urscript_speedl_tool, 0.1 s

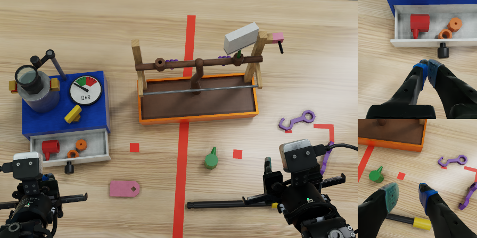R 172 761 189, -17 64 75, 97 0 23, 23. L -249 842 172, -6 75 65, 99 -1 10, 0. Camera 910, 0 94 33, 100 0 0

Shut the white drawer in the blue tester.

speedl(in_tool([0.000, 0.000, 0.000, 0.00, 0.00, 0.00]), a=5) # right
rq_move(195) # right
speedl(in_tool([-0.137, 0.047, -0.033, 0.05, 0.11, 0.01]), a=5) # left
rq_move(255) # left
